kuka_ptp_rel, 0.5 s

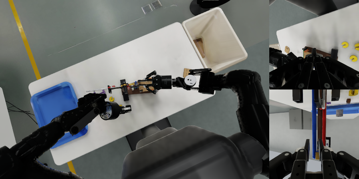R joints 48 -23 -23 64 73 42 -13, 344 -29 169, 34 91 -26, -94 35 0, 20. L joints -105 29 38 -106 8 -28 8, 224 88 237, -19 -48 -86, 10 86 -50, 0. Camera 235 51 926, 11 -4 -99, -33 -94 0

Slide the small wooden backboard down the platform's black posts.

R: PTP_REL {A1 -0.03, A2 0.09, A3 0.03, A4 -0.23, A5 0.13, A6 0.02, A7 -0.18}
R: GRIP(20.8)
